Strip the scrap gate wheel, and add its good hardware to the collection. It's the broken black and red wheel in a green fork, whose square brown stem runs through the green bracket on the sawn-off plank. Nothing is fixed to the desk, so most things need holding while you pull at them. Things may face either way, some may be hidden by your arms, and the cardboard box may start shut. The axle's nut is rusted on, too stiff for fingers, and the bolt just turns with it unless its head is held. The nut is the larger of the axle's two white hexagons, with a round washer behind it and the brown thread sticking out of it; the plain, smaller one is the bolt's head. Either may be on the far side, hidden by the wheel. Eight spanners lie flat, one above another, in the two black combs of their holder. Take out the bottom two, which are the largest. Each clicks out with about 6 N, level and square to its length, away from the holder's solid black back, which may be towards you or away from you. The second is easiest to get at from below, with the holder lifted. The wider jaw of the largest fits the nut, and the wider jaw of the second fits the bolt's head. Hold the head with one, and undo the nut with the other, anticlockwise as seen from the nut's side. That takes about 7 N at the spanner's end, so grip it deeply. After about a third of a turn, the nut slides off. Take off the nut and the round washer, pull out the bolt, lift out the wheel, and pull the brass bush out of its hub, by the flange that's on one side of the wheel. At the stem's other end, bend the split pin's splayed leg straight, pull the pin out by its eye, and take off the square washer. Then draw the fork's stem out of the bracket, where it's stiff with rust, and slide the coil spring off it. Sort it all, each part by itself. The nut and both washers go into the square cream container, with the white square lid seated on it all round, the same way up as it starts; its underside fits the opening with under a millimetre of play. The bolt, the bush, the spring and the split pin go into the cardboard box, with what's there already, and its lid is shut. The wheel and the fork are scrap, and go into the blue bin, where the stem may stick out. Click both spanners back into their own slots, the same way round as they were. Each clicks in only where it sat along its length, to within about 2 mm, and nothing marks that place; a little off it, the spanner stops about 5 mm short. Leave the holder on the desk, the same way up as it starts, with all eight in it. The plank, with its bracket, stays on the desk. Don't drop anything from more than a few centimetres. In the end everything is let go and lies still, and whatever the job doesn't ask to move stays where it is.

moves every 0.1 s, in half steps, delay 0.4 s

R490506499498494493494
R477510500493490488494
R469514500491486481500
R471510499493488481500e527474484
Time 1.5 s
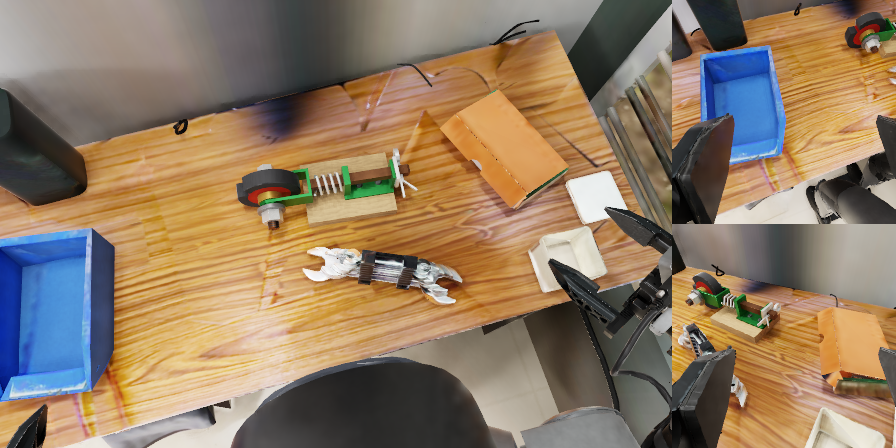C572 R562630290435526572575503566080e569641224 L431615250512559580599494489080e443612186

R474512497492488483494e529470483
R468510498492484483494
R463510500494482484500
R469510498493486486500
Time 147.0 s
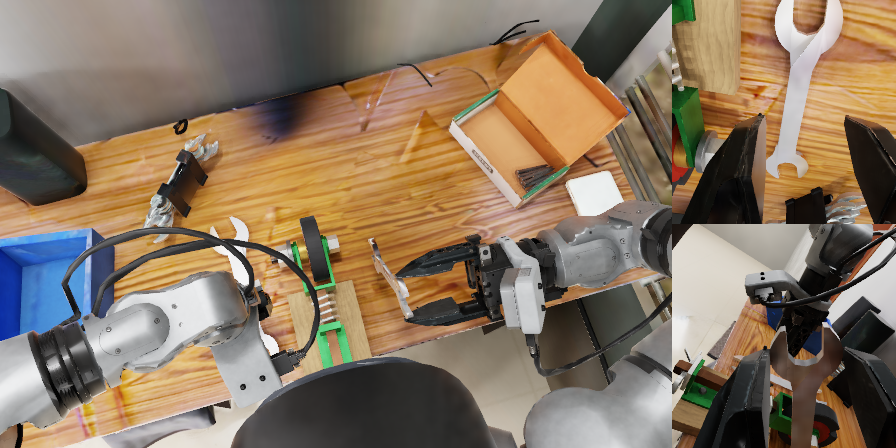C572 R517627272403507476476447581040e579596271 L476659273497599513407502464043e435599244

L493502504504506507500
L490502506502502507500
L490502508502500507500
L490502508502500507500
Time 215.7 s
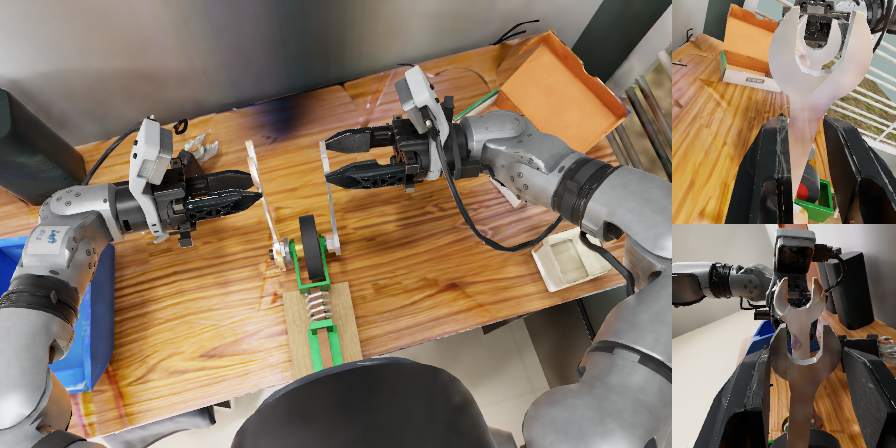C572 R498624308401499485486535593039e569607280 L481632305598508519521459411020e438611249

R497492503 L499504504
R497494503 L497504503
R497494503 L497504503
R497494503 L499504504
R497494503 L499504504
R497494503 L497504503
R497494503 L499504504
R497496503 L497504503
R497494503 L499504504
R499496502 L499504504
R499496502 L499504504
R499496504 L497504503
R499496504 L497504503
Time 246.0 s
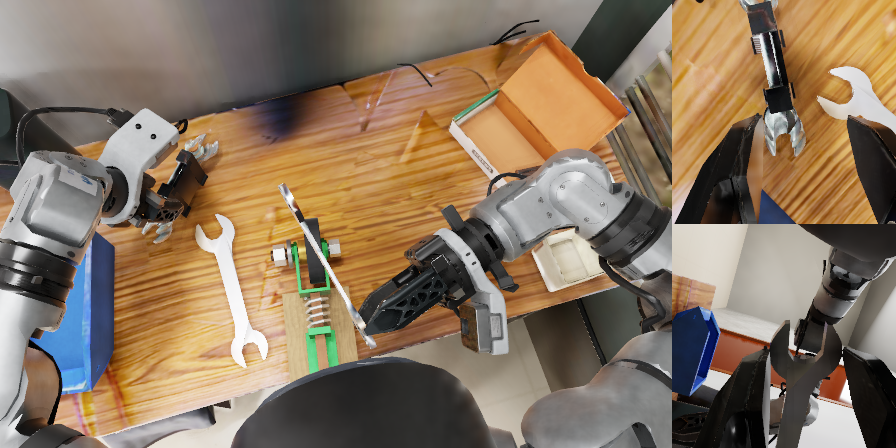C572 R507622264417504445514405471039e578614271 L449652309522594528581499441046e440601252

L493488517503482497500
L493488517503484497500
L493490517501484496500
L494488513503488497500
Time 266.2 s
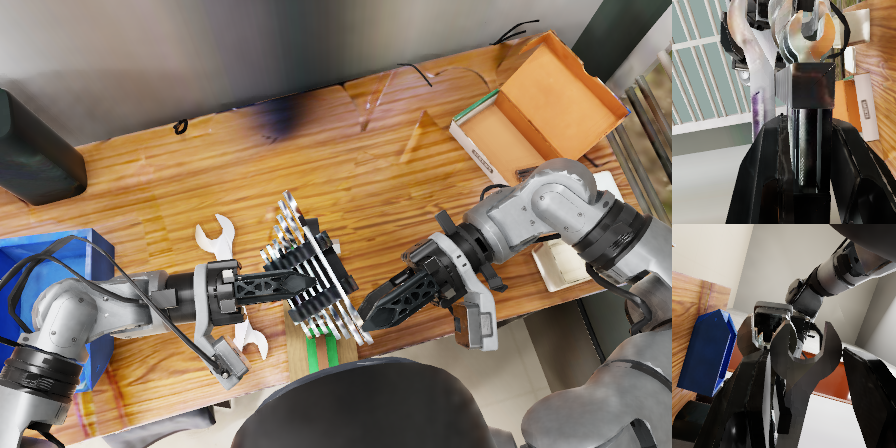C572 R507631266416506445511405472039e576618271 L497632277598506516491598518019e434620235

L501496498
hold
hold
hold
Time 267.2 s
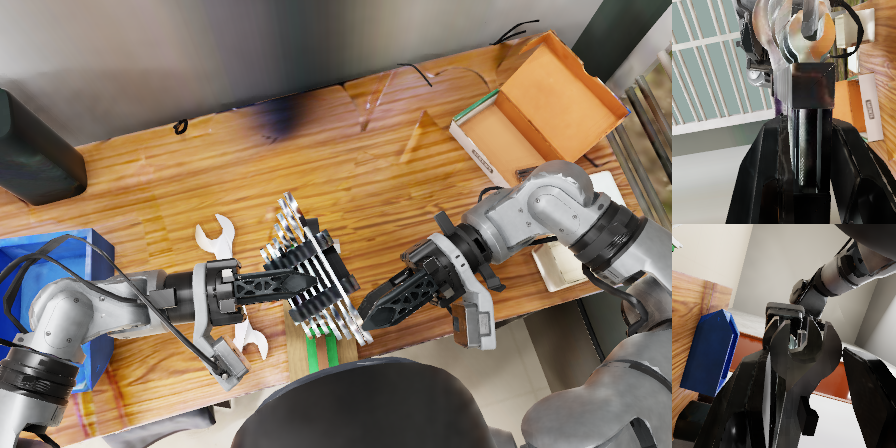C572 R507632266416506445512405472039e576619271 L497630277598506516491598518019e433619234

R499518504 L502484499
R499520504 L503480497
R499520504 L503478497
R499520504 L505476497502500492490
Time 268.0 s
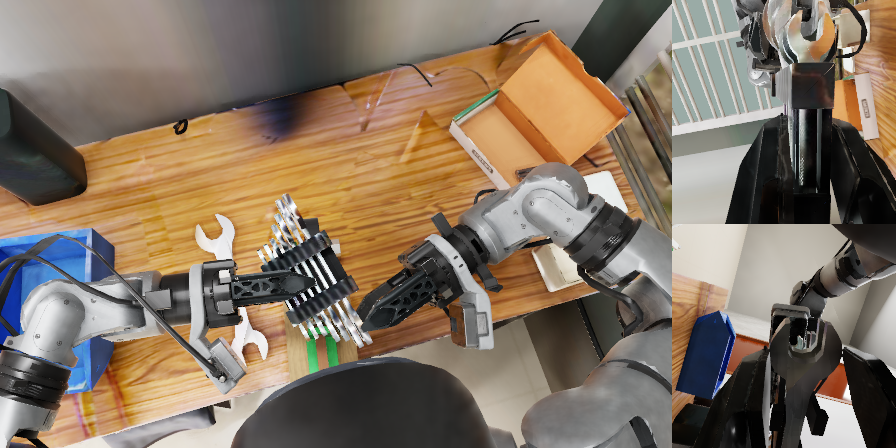C572 R507633266417503444514405473039e575620271 L496629276598510517487598517019e432617234

R501508502504502493490 L504490501502502492490
R501508504504502493490 L504490501502502492490
R501506502504502493490 L504494501502502492490
R501504502503502495490 L504498501502502492490
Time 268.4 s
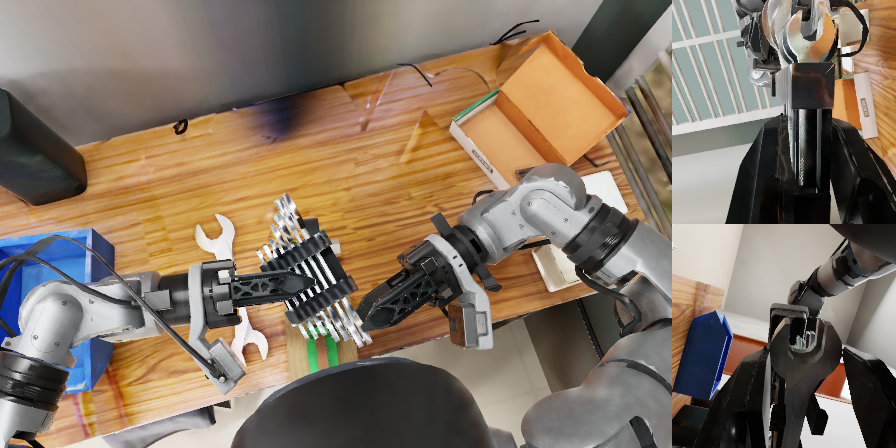C572 R507632266417501444516405475039e575620271 L496629276598510517487598517019e432617233

R502502501503502495490 L504500501502502492490
L504500501
hold
hold
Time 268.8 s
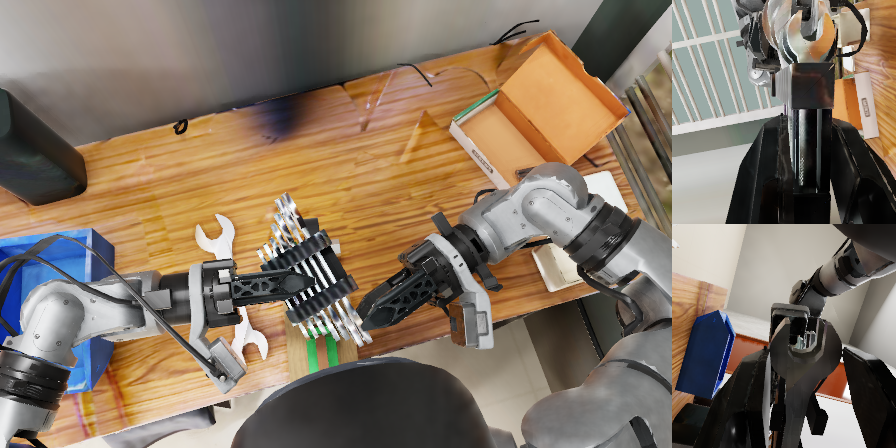C572 R507633266417503445514405474039e575620271 L496629276598509517488598517019e432618234

hold
hold
hold
hold
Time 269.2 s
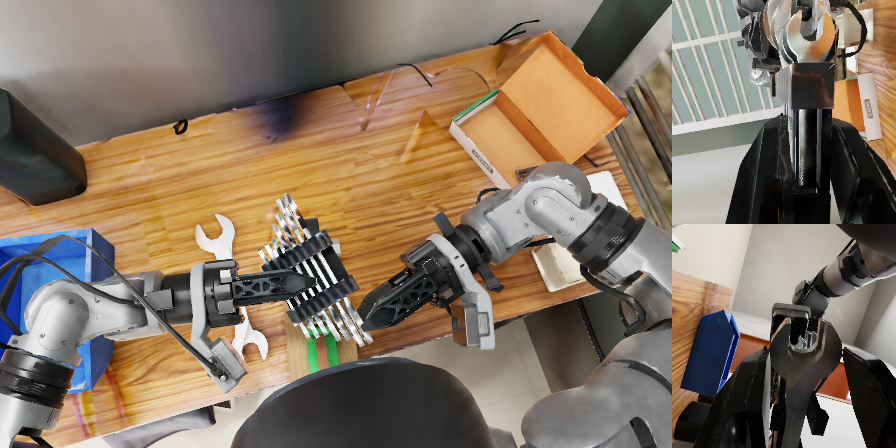C572 R507633266417505445512405472039e576619271 L496629276598508517489598518019e433618234

hold
R498500501500500500518
R498500501500500500518
R498500499500500500516
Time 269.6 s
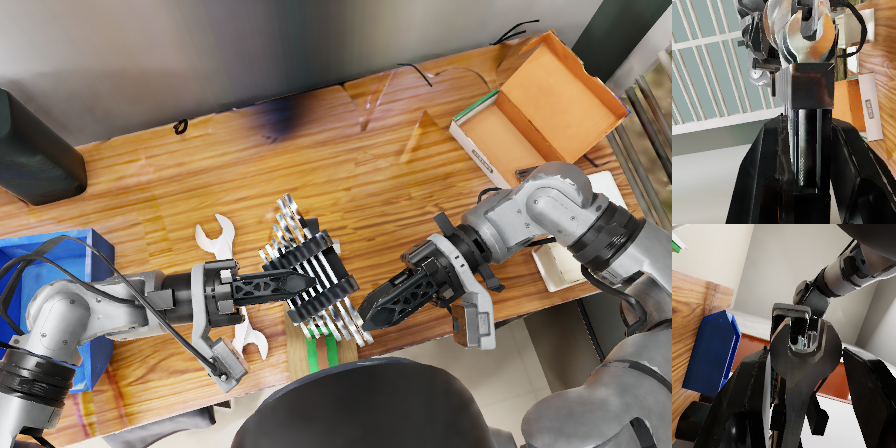C572 R507633266416506445511405472039e576619270 L497629276598507516490598518019e433619234

hold
hold
hold
hold
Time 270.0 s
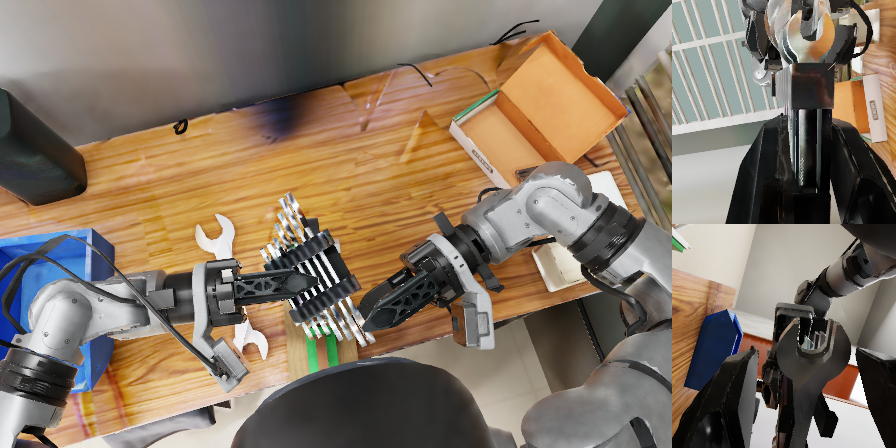C572 R507633266416507446511405472055e576619270 L497629276599505516492598518019e433619234

hold
hold
hold
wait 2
R511498507
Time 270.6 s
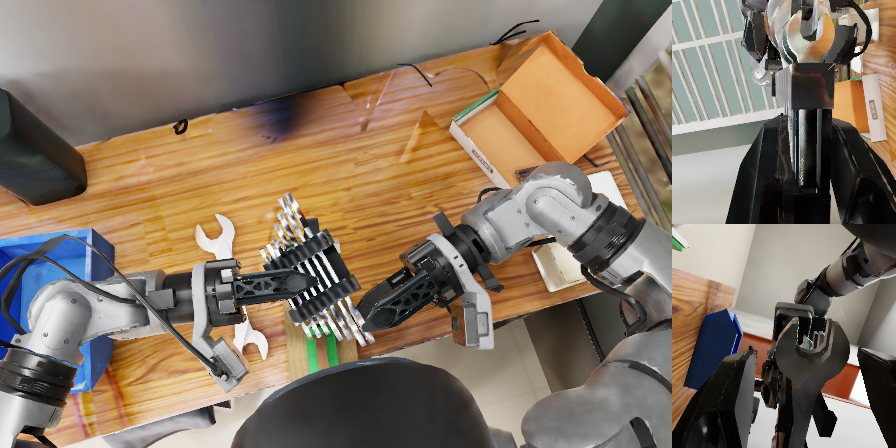C572 R507633266416507446511405472056e576619270 L497629276599506516491598518019e433619234

R521498514
R529504522
R530506527
R531504525
R522504518 L489498503500496500490
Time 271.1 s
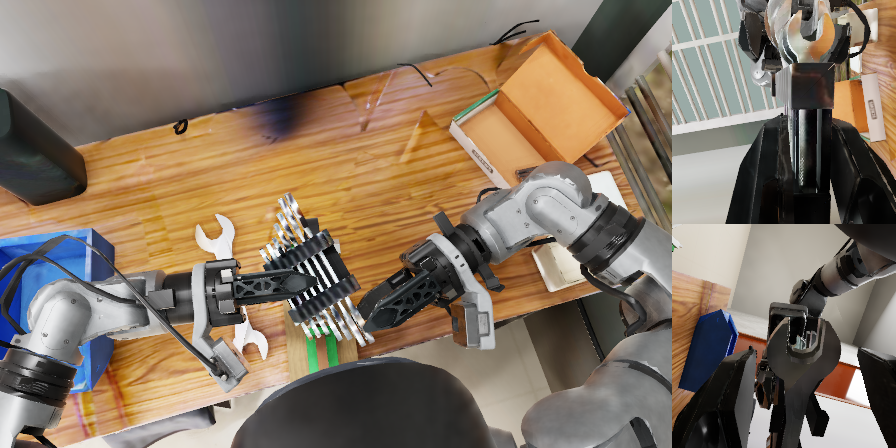C572 R508632266417504445513405473056e576619271 L497629276598506516491598518019e433619234

R511504511 L478496506500490500490
R504504507 L468492510500486500490
R504504507 L477490508501490498490
R504504507 L480488507501490496490
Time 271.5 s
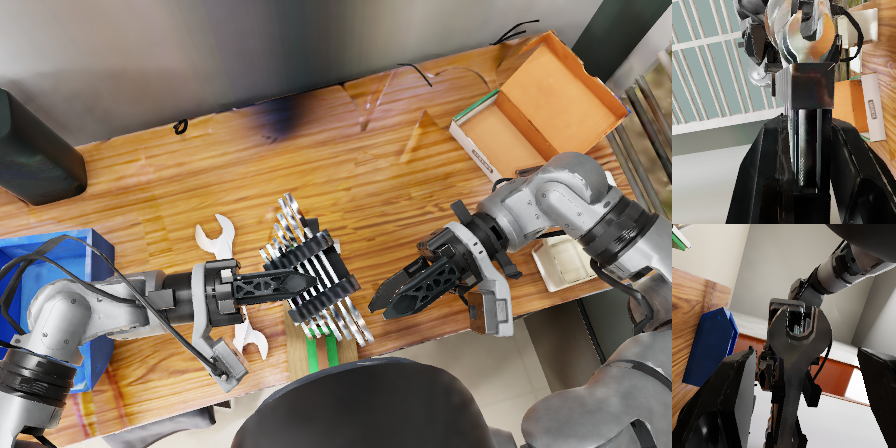C572 R512632269417504445513405473056e577617271 L497629276598506516491598518019e433618234

R504506507 L475490508499488496490
R502506507 L466490512501486498490
R502504507 L468486512501486496490
R502504507 L465490513501486496490
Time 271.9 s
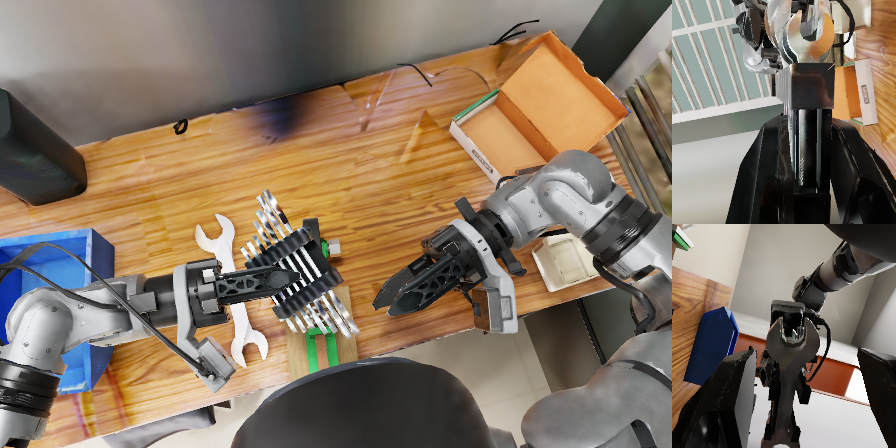C572 R513632269417504445513405473056e577617270 L492629277597508522488598517019e432617231

R503504505 L463492513501484496490
R503504505 L468490512501486496490
R500506506503502495500 L468492512501486498490
R498506506503504495500 L468490512501486498490
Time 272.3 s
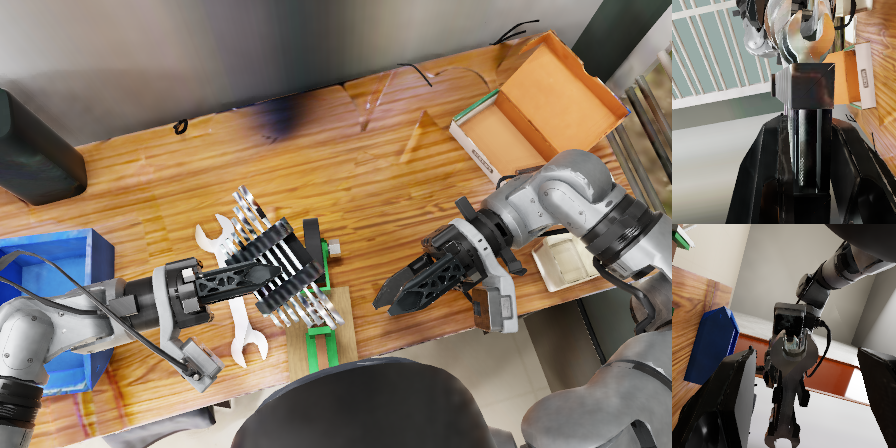C572 R513632270417504445513405473056e577617271 L488627279595507529487598516019e431615229

R497506505504504493500 L463490515501484498490
R497506503502504492500 L461490514501482498490
R497506503502504492500 L463490515501482498490
R495504503504504493500 L461490514501484498490
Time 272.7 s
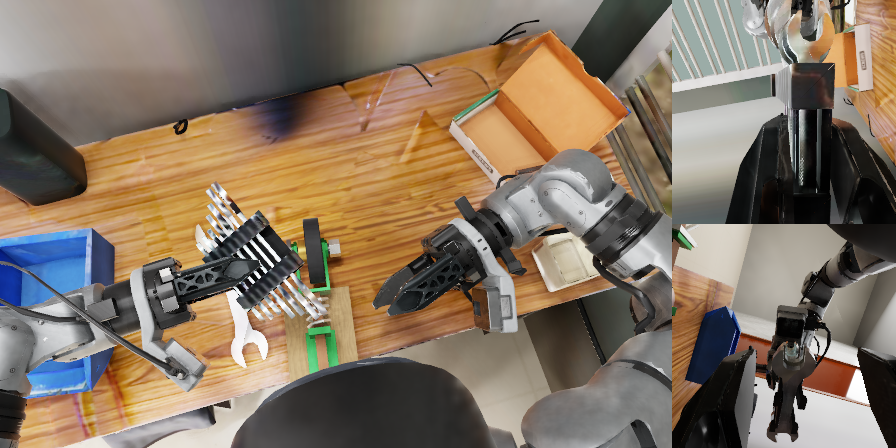C572 R513632270417506445512405472056e577617271 L483626280593507536487598515019e430613226

R497504503503504495500 L467490514501486498490
R495504503505504491500 L466490512501486498490
R493508504505504489500e503484505 L464490511501484498490
R489508503506506487500 L461490512502484499490
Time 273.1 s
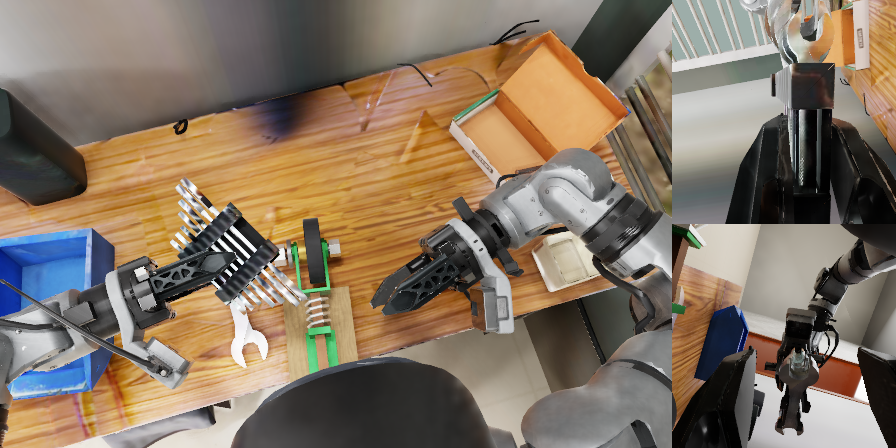C572 R512633270416509446508405471056e577616271 L477625282589507544486598514019e430611224

R489512501506506487500 L459490514502482499490
R488510499504506486500 L459490514502482499490
R489510503506506485500 L459490514501482498490
R491508504506506487500 L463490513502486499490
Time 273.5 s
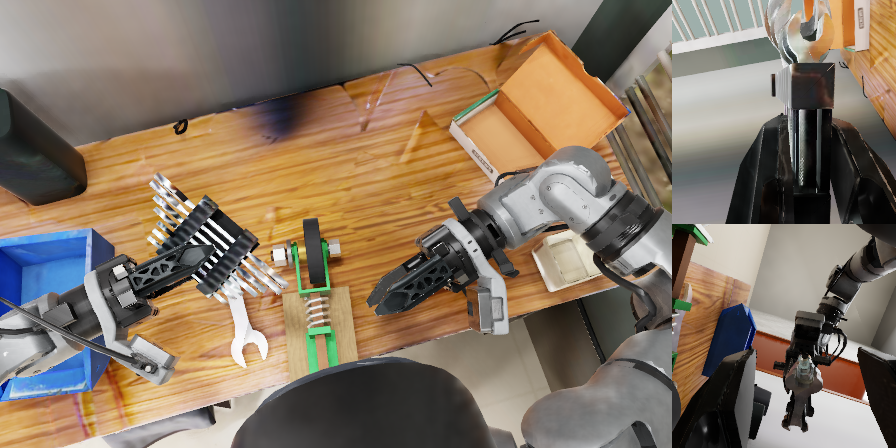C572 R511634270416515448503405469056e577616271 L472624284586507551485598513019e429609222

R491510502505506489496 L463490513502486499490
R491510502505506489500 L461490512500484500490
R489510503506506487500 L460490512500482500490
R488508505506506487500 L458490511500482500490
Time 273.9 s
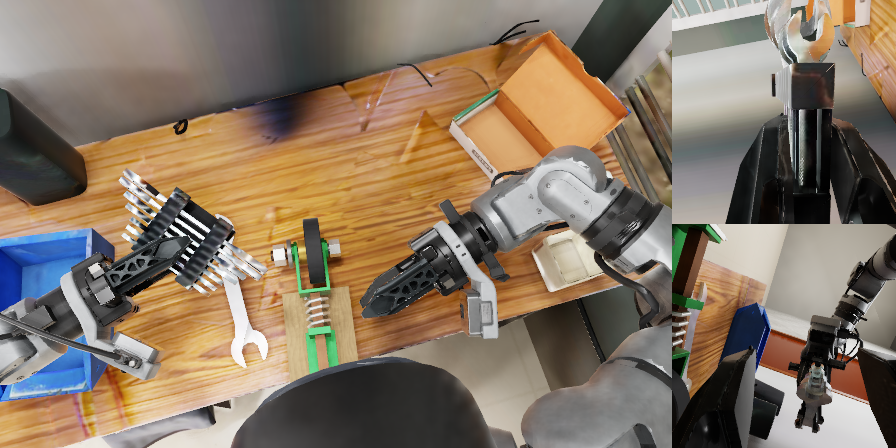C572 R508635270416522451495406466056e577614272 L467623286581506558484598512019e429607221

R489510503504508486500 L457494513500482500490
R489510503504508485500 L455492513500482500490
R491508504506506487500 L462492511500484500490
R487510503506506485500 L460494510499484502490
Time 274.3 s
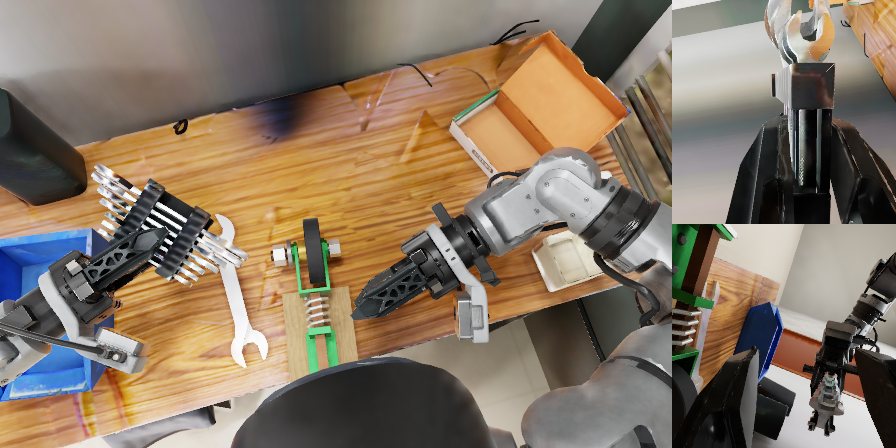C572 R506637270416529454488408463053e576613273 L462622287577505564484598511019e429606220

R484516504507510481500 L460494510499484502490
R481516503508510479500 L456494511499482502490
R482516504508510479500 L458494509500484500490
R479518503508512477495 L469496506500488500490
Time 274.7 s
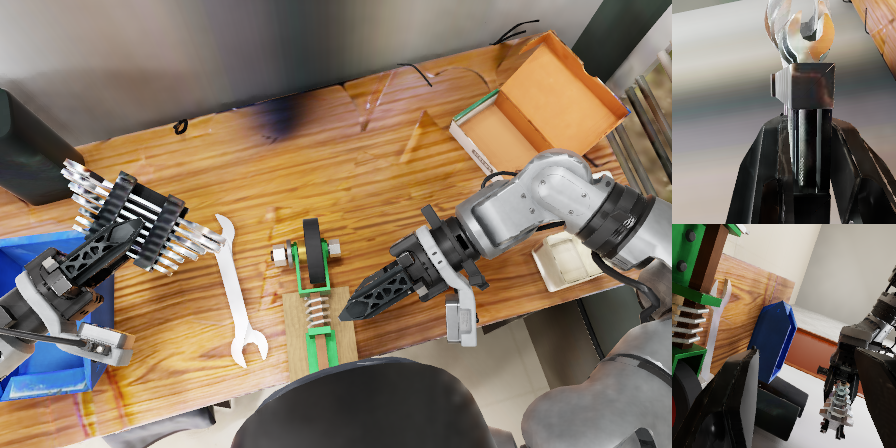C572 R504638270417537457480410461053e576612274 L457621289572505570484598510019e429605219

R475520502509512473495 L481500503499492502490
R473520501509512473500 L489498501
R474520503507514473500 L489500501
R474522503508514471500 L492500500
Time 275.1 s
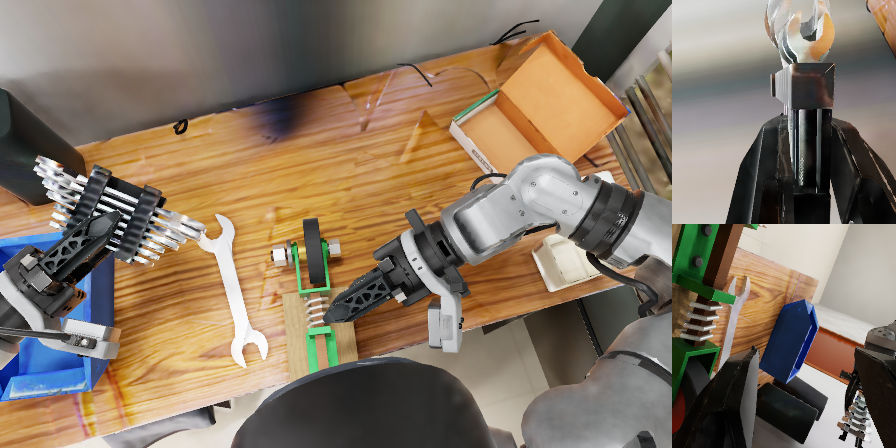C572 R501640270421548463468415458052e574610275 L451620291566505575483598508019e429605219

R474520503510514472500 L492500500
R474522503510514472500 L492500500
R476524504510514472500 L491500502
R476522506510514472500 L492500500
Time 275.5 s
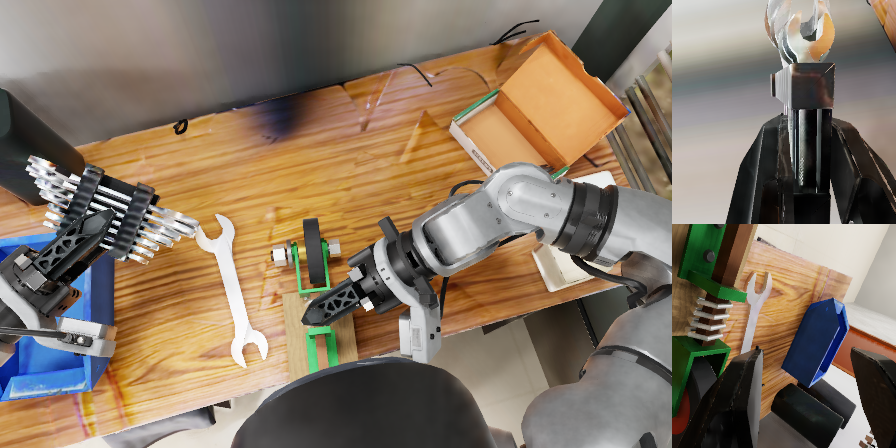C572 R496643270427562472452424455048e571609278 L450620291565505576483598508019e429605219

R478522506512514472494 L492500500
R475522508512514472494 L494498500
R475522508512514472500 L494500500
R477520508512516470500 L494498500
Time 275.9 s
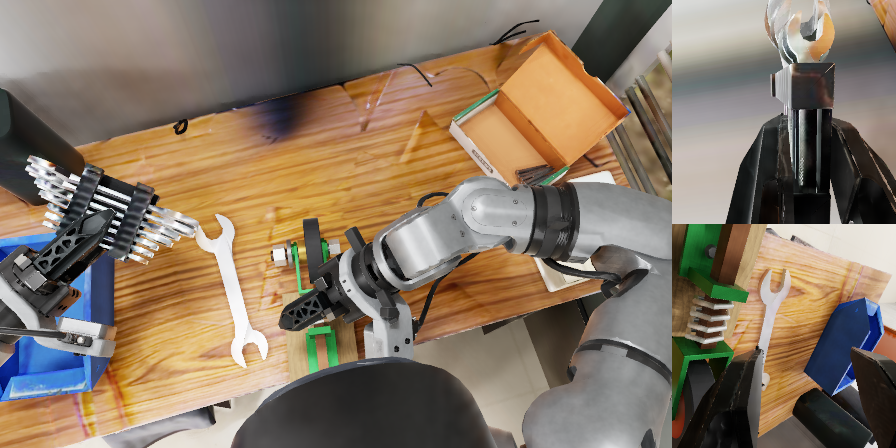C572 R491646270437575480438436455048e564610282 L450620291565505576483598508019e429605219

R478522513514518471500 L494500500
R477520515514516473500 L494500500
R477520517513516475500e438486508 L494500500
R479518517513516475500e439482504 L494500500
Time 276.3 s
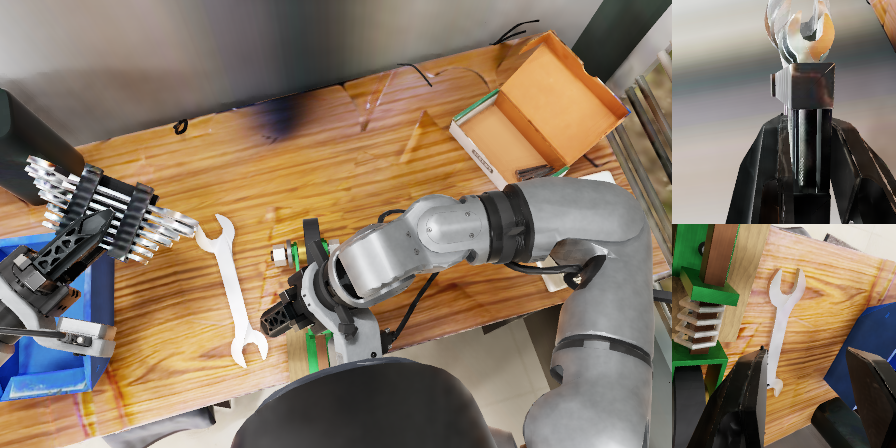C572 R486649269449585488426449455043e554611286 L450620291565505576483598508019e429605219

R482518514511514476500 L494500500
R484516514510514480500 L494500500
R484512514509512482500 L494500500
R484508514510512484500 L496500501
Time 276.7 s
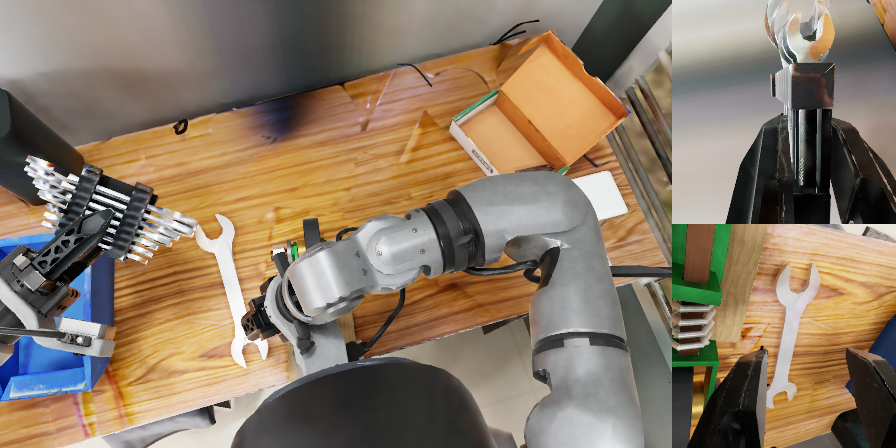C572 R482652269463593497417465457043e543610288 L450620291565505576483598508019e429604219

R486506515510510486500
R486506515509510488500e466476495
R486506513509508490500e469474494
R489506511507508489500
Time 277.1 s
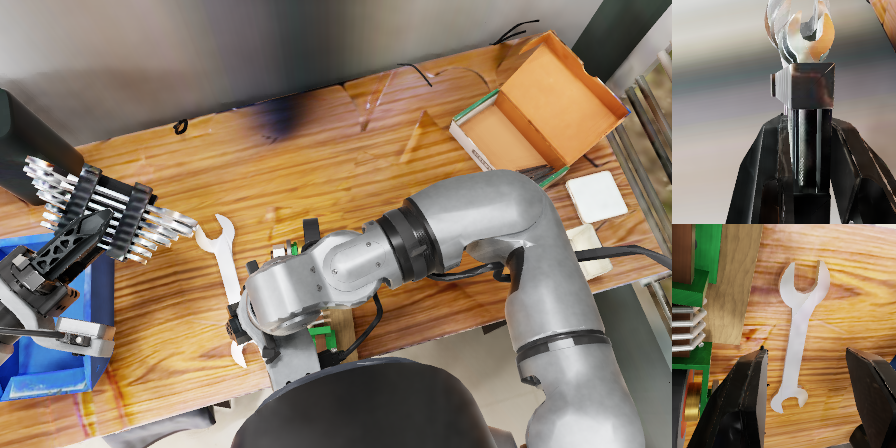C572 R479655269475597502411478460043e534608287 L450620291565505576483598508019e429604219

R492506508504506493500
R489502511506506493500
R489502511508506494500
R487502511508506492500e472478490
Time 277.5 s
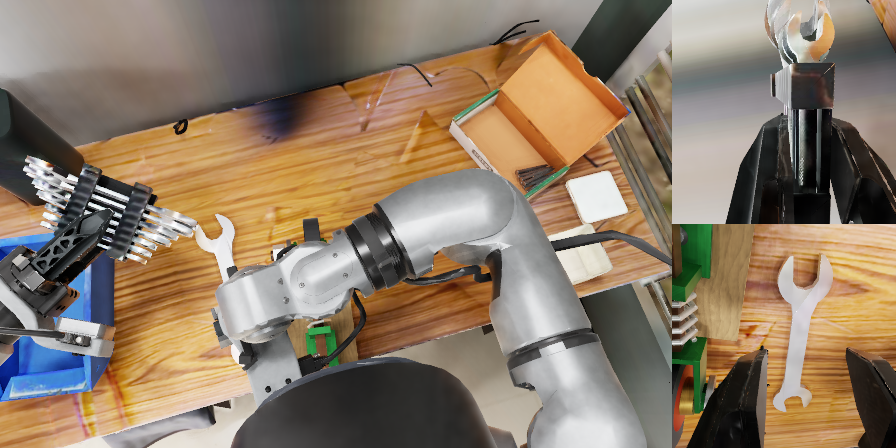C572 R477656269483598507408486462043e528605286 L450620291564505576483598508019e429604219

R488502513508506492500e474476489
R489504511506508491500
R489506510504508493500
R487502511506508493500
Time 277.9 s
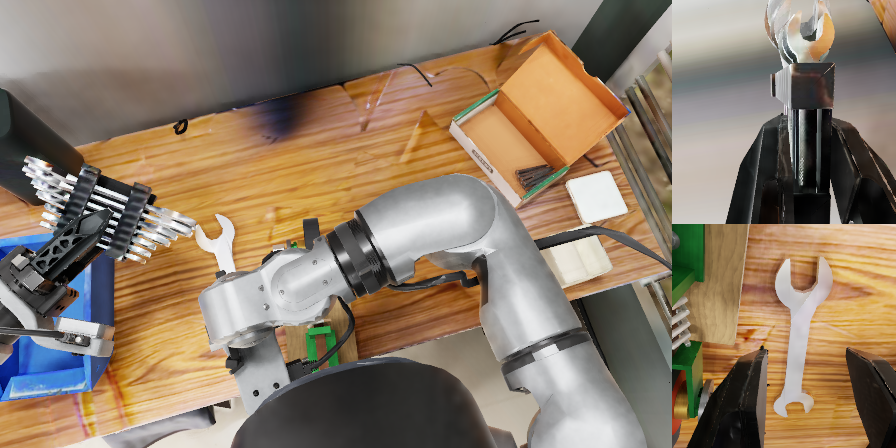C572 R476657269488599509407492464043e524604285 L450620291564506576482598508019e429604219

R486500513508506492500
R486502513508506492500e473482485
R491500512507504496500e482482489
R497500512
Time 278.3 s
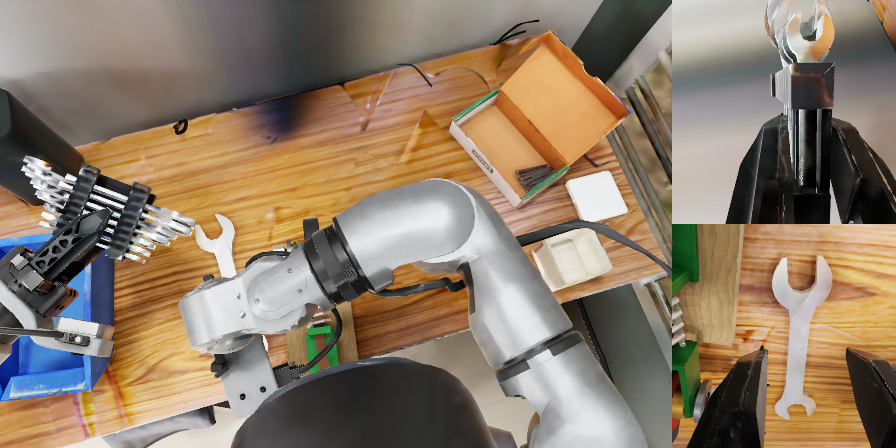C572 R474658269493599511406497466043e520602283 L450620291564506577482598508019e429604219

R497500510
R495496509
R495496509
R495496509
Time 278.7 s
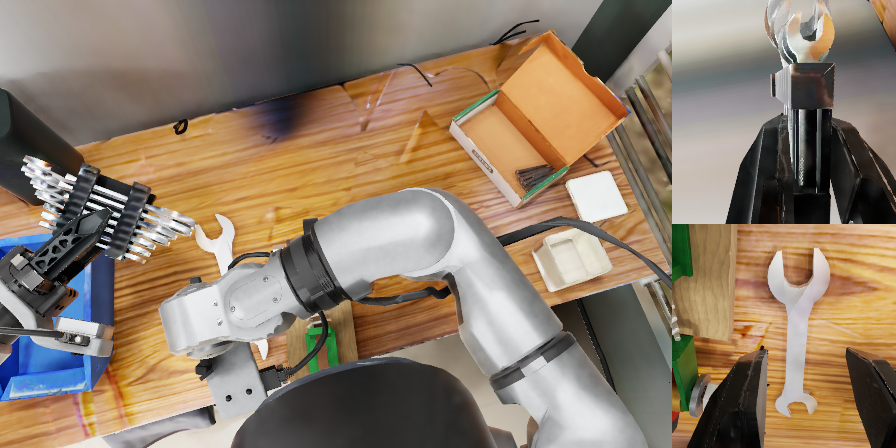C572 R473659269498599514405503468043e516600280 L450620291564506577482598508019e429604219

R495496511
R495496511
R495496509
R495496509
R496496507
R496496507
R496496507
R496496507
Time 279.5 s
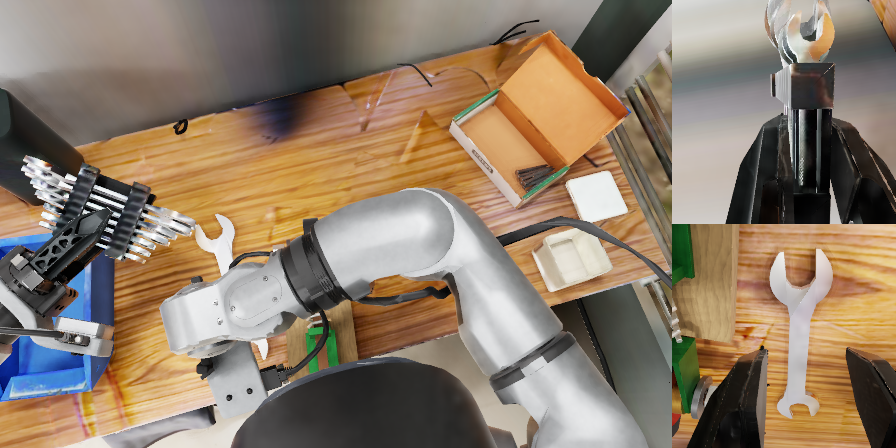C572 R473659270499599514405503469043e516600280 L450620291564506577482598508019e429604219

R496496507
R496496507
R496498507
R497498503
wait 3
R498508506
R497518510
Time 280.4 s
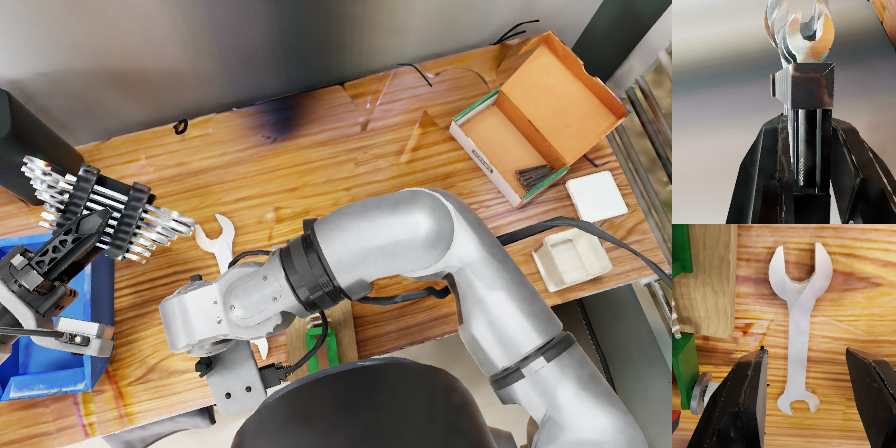C572 R473659270498599514405503469043e516600280 L450620291564506577482598508019e429604219

R499526510
R502530507
R500526506
R500524506
R500522506
R503522505
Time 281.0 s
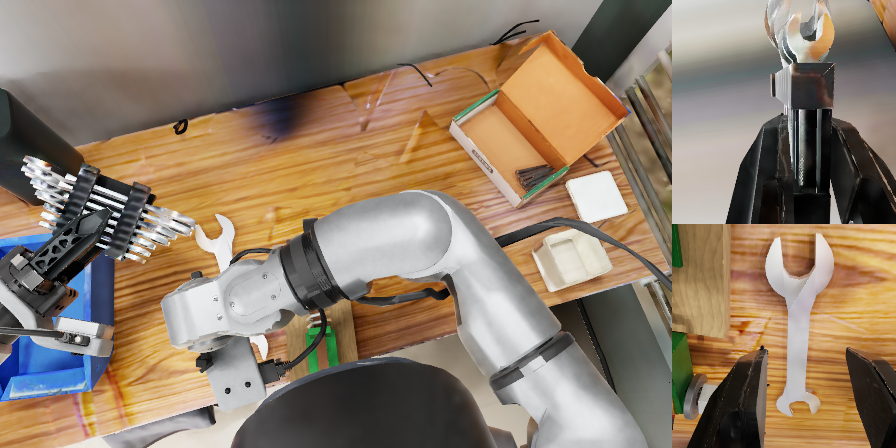C572 R472661272497599515405502469043e516601280 L450620291564506577482598508019e429604219

R503520505
R503518503
R504518501
R502518499
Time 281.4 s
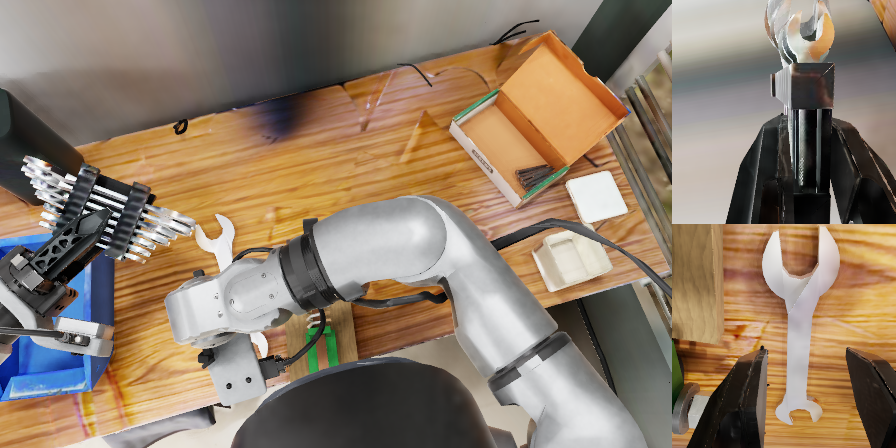C572 R472664273497599515405502469043e516603280 L450620291564506577482598508019e429604219

R502518499
R502516499
R504516499
R504516499
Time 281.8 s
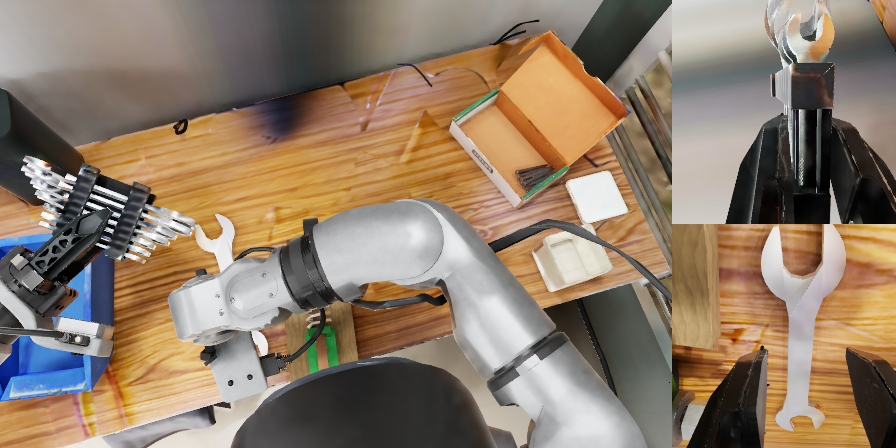C572 R472667273497599515405502470043e515604280 L450620291564506577482598508019e429604219

R504518499
R504518499
R504518499
R504516499
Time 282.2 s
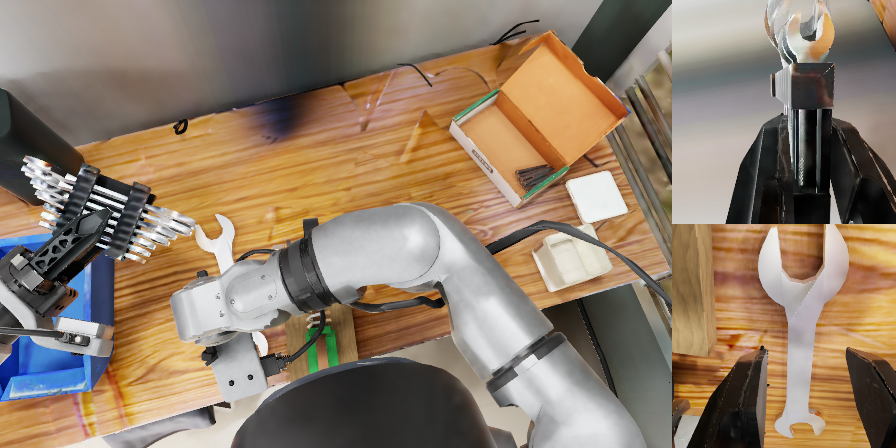C572 R471668274497599515405502470043e515606279 L450620291564506577482598508019e429604219

R502512499
R505510497
R503508497
R505506497
